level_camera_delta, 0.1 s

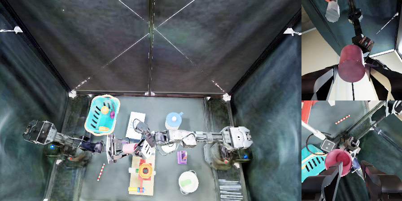R -57 894 175, -73 67 -14, -36 -55 -75, 33. L -105 940 193, 89 -44 -7, -8 -32 94, 46. Camera 1247, 2 90 44, 100 -2 0

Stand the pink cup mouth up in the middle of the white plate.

R494505498499501500499 L497499499500500499455
